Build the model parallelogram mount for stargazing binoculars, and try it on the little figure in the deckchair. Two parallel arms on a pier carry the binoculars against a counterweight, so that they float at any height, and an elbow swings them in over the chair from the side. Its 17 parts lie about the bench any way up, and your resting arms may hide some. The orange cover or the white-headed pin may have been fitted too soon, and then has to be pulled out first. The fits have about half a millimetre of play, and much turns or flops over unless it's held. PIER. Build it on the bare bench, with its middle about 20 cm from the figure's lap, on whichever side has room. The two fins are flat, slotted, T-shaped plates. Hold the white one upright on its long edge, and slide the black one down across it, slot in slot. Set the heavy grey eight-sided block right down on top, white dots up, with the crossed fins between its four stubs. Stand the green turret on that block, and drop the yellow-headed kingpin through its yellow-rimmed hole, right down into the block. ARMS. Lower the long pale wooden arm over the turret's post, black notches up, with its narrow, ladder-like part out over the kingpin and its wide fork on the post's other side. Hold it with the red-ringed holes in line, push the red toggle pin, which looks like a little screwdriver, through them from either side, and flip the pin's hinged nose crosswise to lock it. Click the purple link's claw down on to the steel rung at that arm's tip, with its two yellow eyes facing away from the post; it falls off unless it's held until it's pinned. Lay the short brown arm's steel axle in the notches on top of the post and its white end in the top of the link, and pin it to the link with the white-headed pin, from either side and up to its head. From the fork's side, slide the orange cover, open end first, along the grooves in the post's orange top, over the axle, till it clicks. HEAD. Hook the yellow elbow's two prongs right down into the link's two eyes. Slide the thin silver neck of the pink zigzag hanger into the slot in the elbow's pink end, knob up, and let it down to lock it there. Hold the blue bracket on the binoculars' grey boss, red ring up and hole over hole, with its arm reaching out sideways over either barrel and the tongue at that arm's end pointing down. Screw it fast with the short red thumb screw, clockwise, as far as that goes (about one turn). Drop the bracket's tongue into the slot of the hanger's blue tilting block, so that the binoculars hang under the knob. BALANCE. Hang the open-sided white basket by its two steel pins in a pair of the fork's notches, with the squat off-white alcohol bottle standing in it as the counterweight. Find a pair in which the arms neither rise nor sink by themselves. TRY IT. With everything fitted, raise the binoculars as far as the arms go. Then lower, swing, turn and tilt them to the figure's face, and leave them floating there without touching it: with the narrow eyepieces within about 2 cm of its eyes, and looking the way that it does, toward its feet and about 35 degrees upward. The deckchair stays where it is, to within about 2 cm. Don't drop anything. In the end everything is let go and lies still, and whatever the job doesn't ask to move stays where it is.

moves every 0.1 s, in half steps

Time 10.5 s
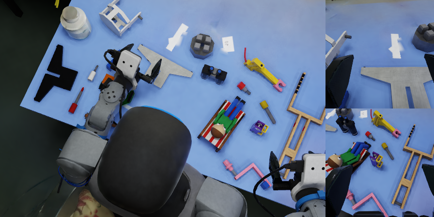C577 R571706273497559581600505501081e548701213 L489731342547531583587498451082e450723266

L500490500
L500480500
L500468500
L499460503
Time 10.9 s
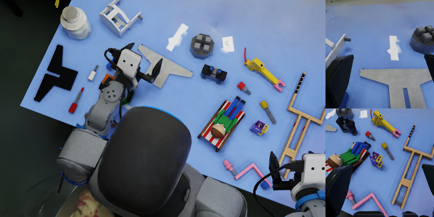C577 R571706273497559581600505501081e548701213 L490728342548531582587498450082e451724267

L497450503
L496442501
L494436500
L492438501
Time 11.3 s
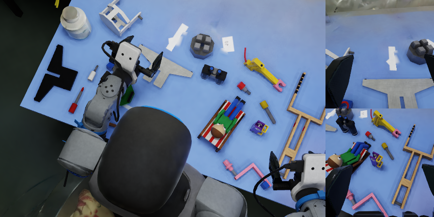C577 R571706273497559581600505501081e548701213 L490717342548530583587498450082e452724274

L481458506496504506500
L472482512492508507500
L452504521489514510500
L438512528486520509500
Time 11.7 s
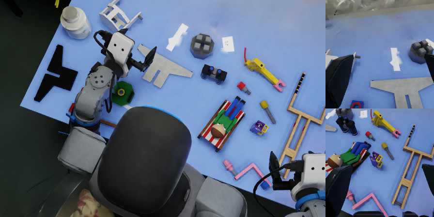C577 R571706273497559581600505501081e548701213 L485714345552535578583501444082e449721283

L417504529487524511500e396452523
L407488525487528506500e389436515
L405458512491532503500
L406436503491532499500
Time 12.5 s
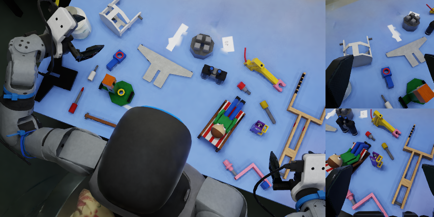C577 R571706273497559581600505501081e548701213 L458701343572550547556498417082e421697285

L469440483504514494500
L475452489505508496500
L484466497505502496500
L488474502
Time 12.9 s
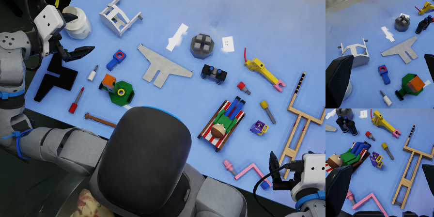C577 R571706273497559581600505501081e548701213 L456696340576549543550497414082e419694284

L493482504
L493484504
L493484504
L493484504
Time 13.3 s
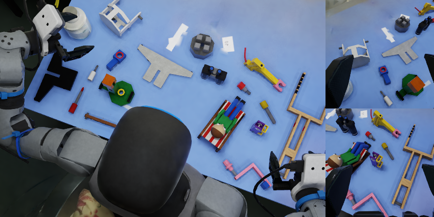C577 R571706273497559581600505501081e548701213 L455695340576548543551497414082e419693284

L493488504
L497494503
hold
hold
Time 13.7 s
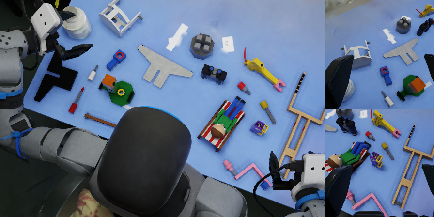C577 R571706273497559581600505501081e548701213 L455694341576548544551498414082e419693284

hold
R499506511501498502463
R499512522501498504463
R496526544503494509476
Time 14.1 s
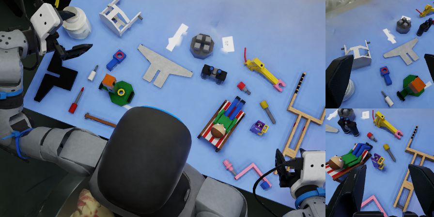C577 R570708276494558581600507503047e549702215 L455694341576548544551498414082e419693284

R497536558504492511495
R487550579503488514500e519522542
R479558592502486512500e520524552
R462562600498482511500
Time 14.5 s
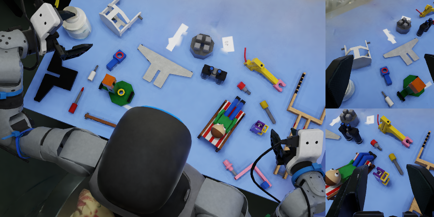C577 R569716289485555582599514509045e552707223 L455694341576547544551498414082e419693284

R454562600497480510500
R444566595491478505500
R441568592489478499500
R432566587489476491500
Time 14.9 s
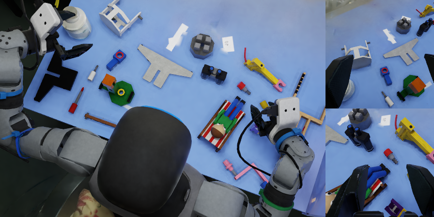C577 R559726306473558577596518520045e554711236 L455694341576547544551498414082e419693284

R427566582487476486500
R429562571487476481500
R432558561488476477500
R444548547492478475500
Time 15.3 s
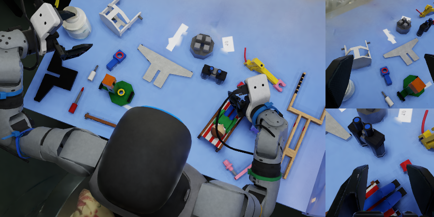C577 R548737318469566568594510532045e553713246 L455694341576547544551498414082e419693284

R452540538494482477500
R467526528496486482500
R476514523499490485500
R488502515501494491500
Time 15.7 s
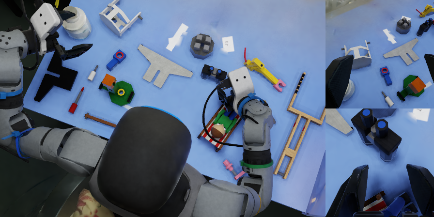C577 R543743322471572563592503538045e552713251 L455694341576547544551498414082e419693284

R491494511504496494500
R495490510505496496500
R497488510506496498500
R497488510506498498500
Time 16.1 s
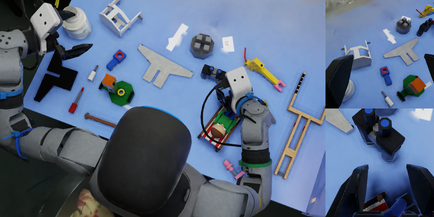C577 R542743322471572563592502539045e552713252 L455694341576547544551498414082e419693284

R498486511506498498500
R499488509
R498492505
hold
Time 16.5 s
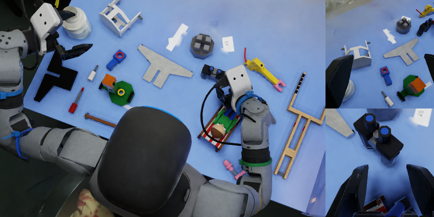C577 R542742323471571564592501540045e552713252 L455694341576547544551498414082e419693284

hold
hold
hold
R500508506
R499516511
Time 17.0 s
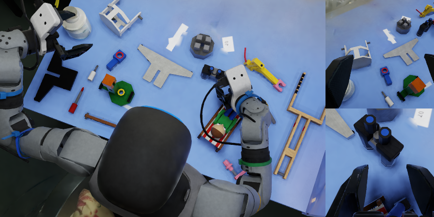C577 R542742323471571564592501540045e552713253 L455694341576547544551498414082e419693284

R496530520
R496538525498502501500
R494540525
R494540521
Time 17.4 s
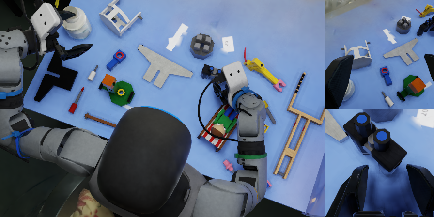C577 R541748328472571564592502539045e550714255 L455694341576547544551498414082e419693284

R494534515
R494528513
R495520510
R497516510
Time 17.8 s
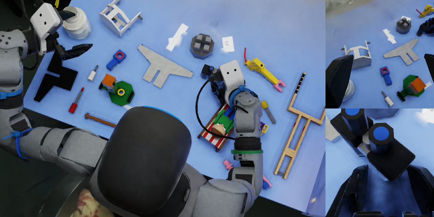C577 R540752330472572564592502539045e548714257 L455694341576547544551498414082e419693284

R498508505
R499504503
hold
hold
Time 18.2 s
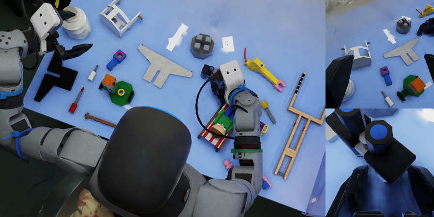C577 R540753330472572564592502538045e548714258 L455694341576547544551498414082e419693284

R498500501500498500460
R496500501500498500460
R497500499500500500469
R500500500500500500476
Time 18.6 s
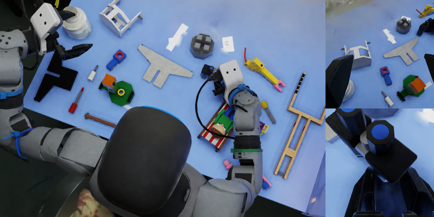C577 R540753330472572564592501539024e548714258 L455694341576547544551498414082e419693284

R497500499500500500476
R497500499500500500476
hold
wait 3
R500490500 L500500500500500500490
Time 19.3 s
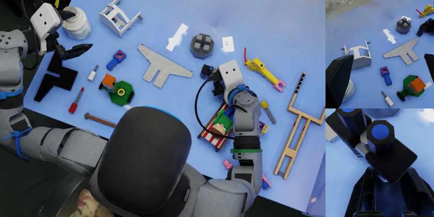C577 R540753330472572564592501539024e548714258 L455694341576547544551498414080e419693284

R501478502 L500500500500500500490
R503468501 L500500500500500500494
R504462501
R501452502511494494490 L511504502497504499500
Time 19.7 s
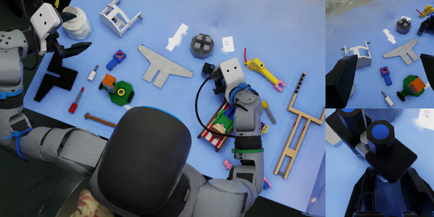C577 R540748330473572564592500539024e549714257 L455694341576547544551498414072e419693285

R495444504520490489490 L523508505496508495500
R489434504535480478490 L550516510492518488500
R482428504545476470490 L570524512489524480500
R483424506553470463490 L594536514483532476500
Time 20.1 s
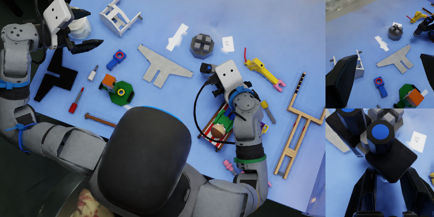C577 R538738330474562574586481547024e551714253 L464696343584542534541491409072e422694290

R480418509557468462490 L608544514480538473500
R479420507559468461490 L618550504477542470500
R477422506560468460490 L619556491474544469500
R478424503560468460490 L616556469476546468500
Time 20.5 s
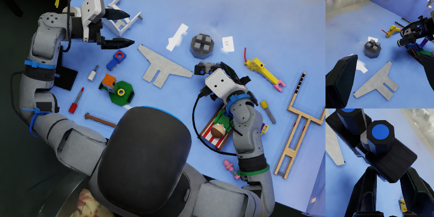C577 R535726331470541586569447549024e554712247 L484702344596526508515474405072e431700299

R478424503560466460490 L609550454479546469500
R480428503555468462490 L597544444482542472500e551538512
R482436502550472466490 L587536440485540474500
R487448500541478471490 L572526444487534475500
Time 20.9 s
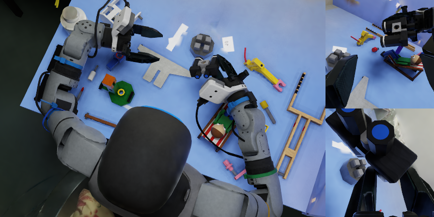C577 R531714331461521590546420539024e557710245 L500711336598509483488463408072e440707301

R489454499536482477490 L563516451490528478500
R496468501524488483490 L543510464497520484500
R499476503517492488490 L533506474498516488500
R505486502511498494490 L518500485500510494500
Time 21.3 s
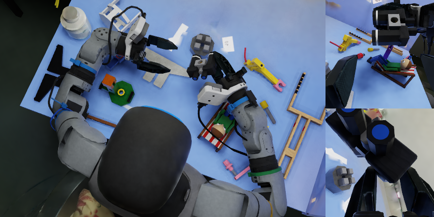C577 R529709331455512588535411530024e558708246 L506713330596500473475460412072e444710301

R507492502505500496490 L514496491501506497500e502496506
R509496501 L509494495
R509496501 L507490496
R509496501 L509490495502504495500
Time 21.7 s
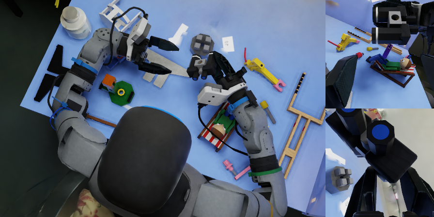C577 R529709331454512588534411529024e558708246 L507714330596500472475460412072e444710302

R509496501 L507490496
R507496502 L505492496
R504498501 L503496497
L503496497
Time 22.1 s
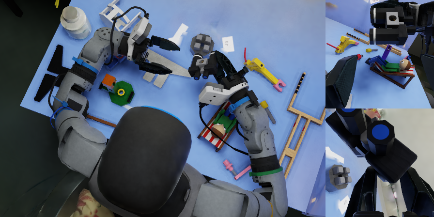C577 R530708331455512589533410529024e559708246 L507713330596499471473461412072e445710302

hold
hold
hold
hold
L508500497
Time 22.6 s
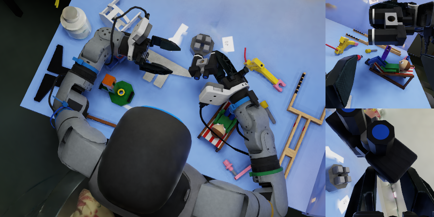C577 R530708331455512589533410529024e559708246 L508713329596499471473462412072e445710302

L516498497499498498500
L530498494499496498500
L535496492
L537498490
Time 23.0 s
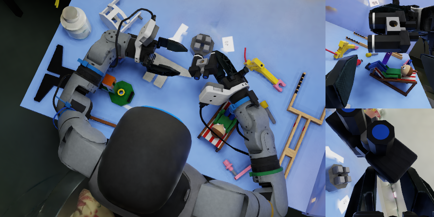C577 R530708331455512589533410529024e559708246 L513712328596498473474462411072e447711302

L535500490
L529502492
L525502493
L517504494
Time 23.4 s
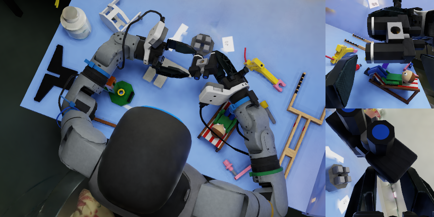C577 R530708331455512589533410529024e559708246 L518712327596497473474462411072e449712302

L513504495
L508504497
L504504499
hold
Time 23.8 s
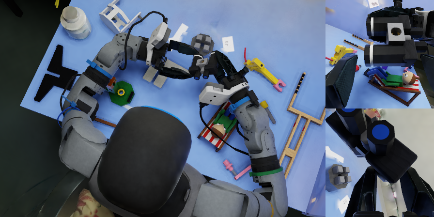C577 R530708331455512589533410529024e559708246 L519712326596497473474462411072e450712302

hold
hold
hold
hold
hold
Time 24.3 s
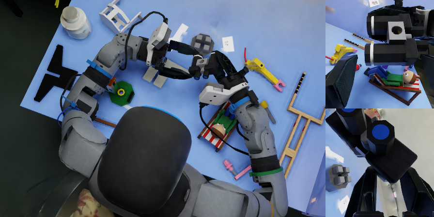C577 R530708331455512589533410529024e559708246 L519712326596498473474462411072e450712302

L500500500500498500460
L500500500500498500460
L500500500500498500460
L499502503498498501460
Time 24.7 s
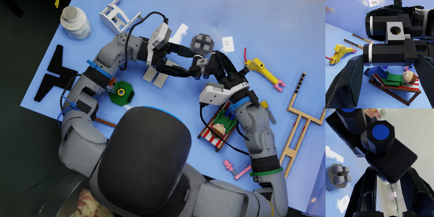C577 R530708331455512589533410529024e559708246 L519712326596498473474462411056e450712302

L499502503498498501460
L499502503498498501460
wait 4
R498500501501500502514
R500500500501500502509
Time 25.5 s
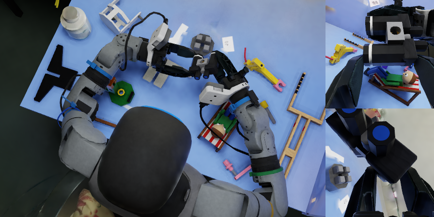C577 R530708332455512589534410529029e559708246 L519712326597499474475461411056e450712302

R500500500501500502507
L499496496
L499496496
L499498498
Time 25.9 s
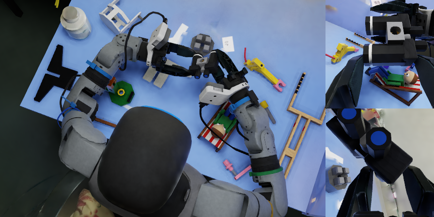C577 R530708332455511589534410528032e559708246 L519712327597499474476461411056e450712301

L501498497
hold
hold
hold
R506502494
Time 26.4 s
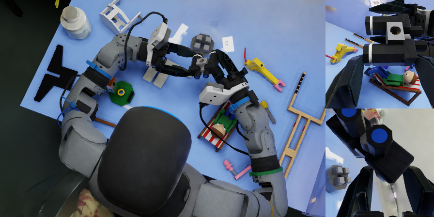C577 R530708331455511589534411529032e559708245 L519712327597498474475461411056e450712301

R514502487
R520500478
R522494478
R523492473
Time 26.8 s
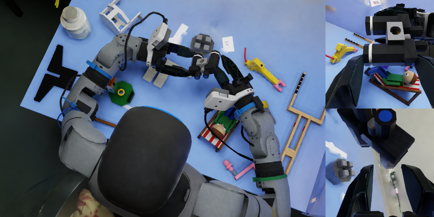C577 R534710328455513589534411530032e560707242 L519712326597499474475461411056e450712301

R526492470
R523492473
R518490479
R511494490
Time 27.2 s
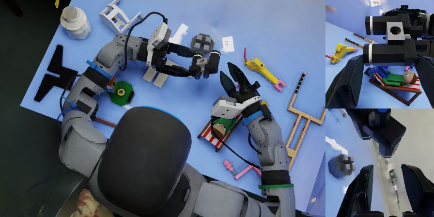C577 R537709323455512588534411529032e561705238 L519712326597499474475461411056e450712302

R507496496
R504496501
R504498501
hold
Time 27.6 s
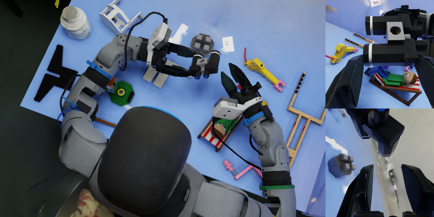C577 R537709323455511588534411529032e561705237 L519712326597498474475461411056e450712302

hold
hold
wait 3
L493506492503498503490
L488512483504496507490
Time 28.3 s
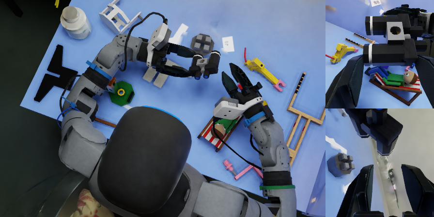C577 R538709323455511589534411529032e561704237 L519713326597500474476462411056e449713300

L473526463509490514490
L462536452513484519490
L453546436519476525490
L450548428523474530490
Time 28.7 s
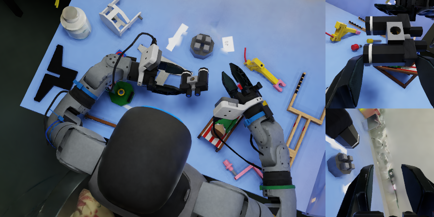C577 R538709323455511589534411529032e561704237 L512721316598514485491464407056e439715289

L455556431527470535490
L466560438529470536490
L484564455530468538490
L498568463531470540490
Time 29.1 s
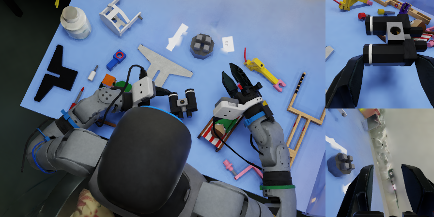C577 R538709323455511589534411529032e561704237 L507732306593536507515480403056e431714274

L509570471528472539490
L511576475523474536490
L508568480513482525490
L502564482506492517490
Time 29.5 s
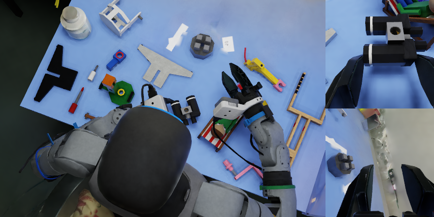C577 R538709323455511589534411529032e561704237 L509742304583549525530497405056e434716270

L495554487501498510490
L495540487
L498524488
L497514486
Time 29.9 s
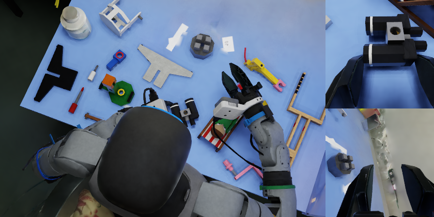C577 R538709323455511589534411529032e561704237 L509748304582551526531499405056e434717269

L497510486
L498508488
L498508488
L496508489
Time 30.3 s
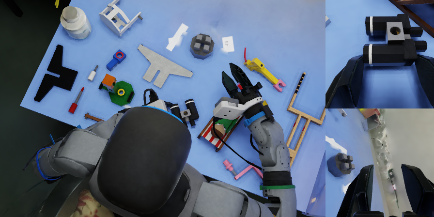C577 R538709323455511589534411529032e561704237 L508748303582552526531499405056e434717269

L497506491
L498502494
hold
hold
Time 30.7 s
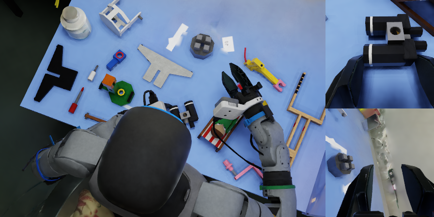C577 R538709323455511589534411529032e561704237 L508749302582552525531498405056e434716268

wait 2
L500504500
L502510499
L500514500
L500518500
L500514500
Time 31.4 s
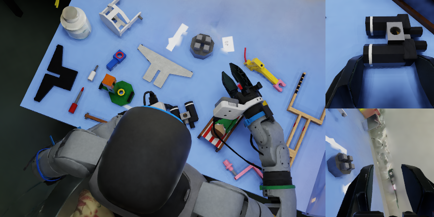C577 R538709323455511589534411529032e561704237 L509750302582551526531499405056e434716268

L500516500
L500500500500500500490
L500500500
hold
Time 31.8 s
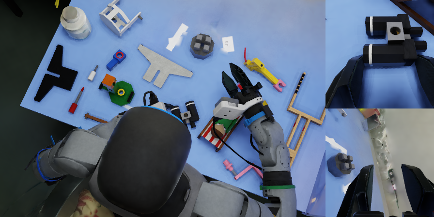C577 R538709323455511589534411529032e561704237 L509750302583550526531499405056e435717268

hold
hold
L499502498500500500514
L499502498500500500512
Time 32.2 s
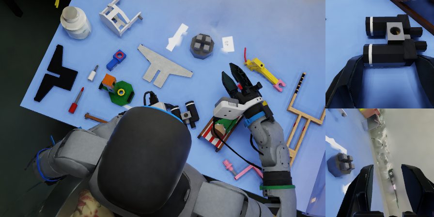C577 R538709323455511589534411529032e561704237 L509750302583550526531499405061e435717268

L500502500500500500510
hold
hold
hold
hold
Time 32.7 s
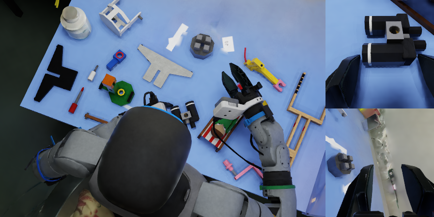C577 R538709323455511589534411529032e561704237 L509750302583550526531499405066e434717268

hold
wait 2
R502504499494502500512 L493494498
R506510500488504502512 L486490496
R515522499474508505507 L478484493
